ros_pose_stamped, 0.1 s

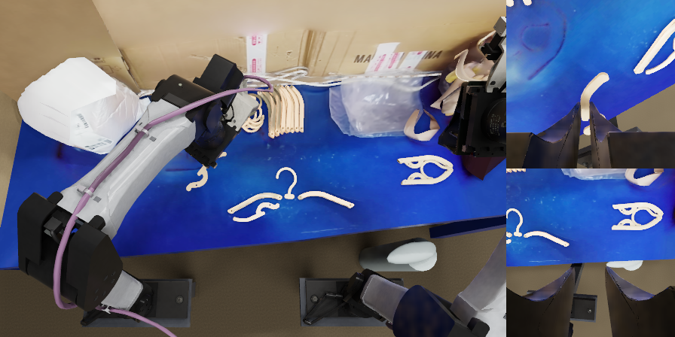R 259 -331 298, 51 8 -86, 4 -100 -7, 30. L 278 79 122, 9 -9 -99, -63 -78 1, 8. Camera 56 -13 811, 28 0 -96, 0 -100 0
right_pose: {position: {x: 0.2594, y: -0.3308, z: 0.2976}, orientation: {x: -0.964, y: -0.012, z: -0.263, w: 0.038}}
right_gripper: {position: 0.0297}
left_pose: {position: {x: 0.2777, y: 0.0794, z: 0.1217}, orientation: {x: 0.941, y: -0.332, z: 0.056, w: 0.028}}
left_gripper: {position: 0.0080}

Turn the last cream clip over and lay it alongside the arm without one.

right_pose: {position: {x: 0.2631, y: -0.2626, z: 0.2621}, orientation: {x: -0.951, y: 0.074, z: -0.203, w: 0.221}}
right_gripper: {position: 0.0281}
left_pose: {position: {x: 0.2708, y: 0.0757, z: 0.1754}, orientation: {x: 0.910, y: -0.305, z: 0.230, w: 0.161}}
left_gripper: {position: 0.0000}
